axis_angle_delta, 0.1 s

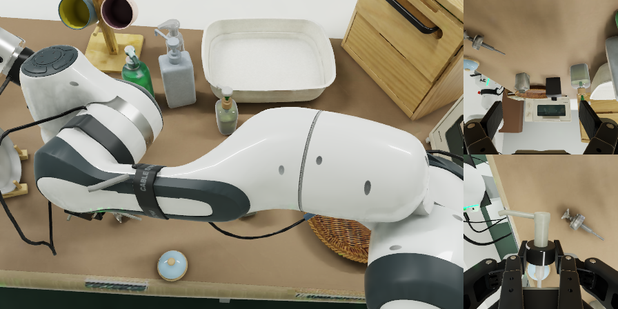R 283 236 160, -14 4 -99, 96 -25 -15, 35. L 505 300 181, -13 -78 -61, 99 -16 -1, 87. Camera -3 1 851, 52 -1 -86, 4 -100 4

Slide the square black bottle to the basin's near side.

right position: -0.5 -0.9 4.9; rotation: 0.78 0.42 0.46 9.8; gripper: 0.0
left position: 0.0 0.0 0.0; gripper: 8.7
